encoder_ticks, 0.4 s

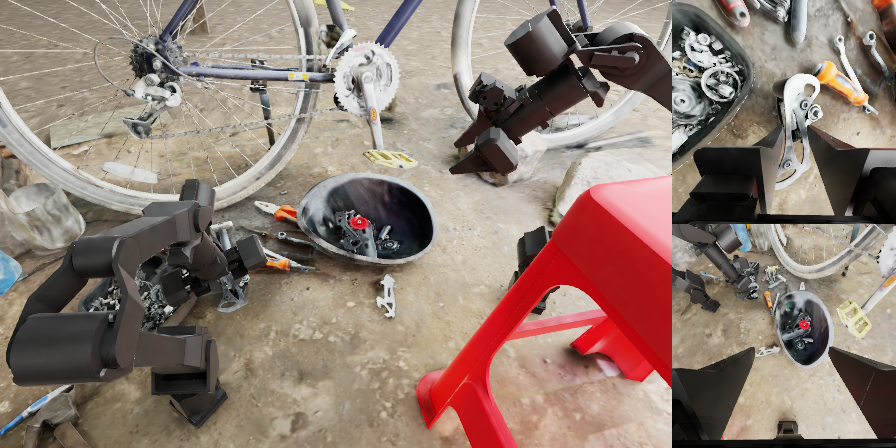R joints 1 48 76 -75 1 1, 118 -169 309, 41 54 -74, 79 -61 0, 86. L joints 38 60 31 -42 7 -23, 192 247 56, 27 -20 -94, 7 -97 23, 24. Camera -340 211 632, 72 -25 -65, -33 -94 0
2060,2596,2908,1195,2055,2055,86,2485,2732,2397,1569,2127,1790,24

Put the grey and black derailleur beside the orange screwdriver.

2060,2596,2908,1195,2055,2055,86,2486,2742,2381,1592,2128,1789,0
